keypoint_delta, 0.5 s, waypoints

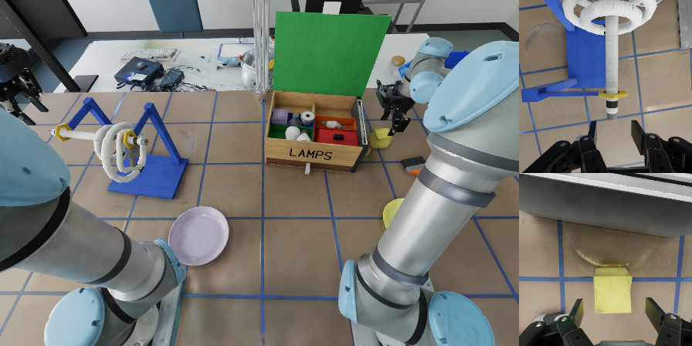R 481 654 641, -1 100 0, -1 0 100, 80. L -594 397 455, 0 100 0, -15 0 -99, 46. Camera 750, -2 83 55, 100 2 0

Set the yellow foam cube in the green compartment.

R502501500441499512557499488 L500500500501500505500500496
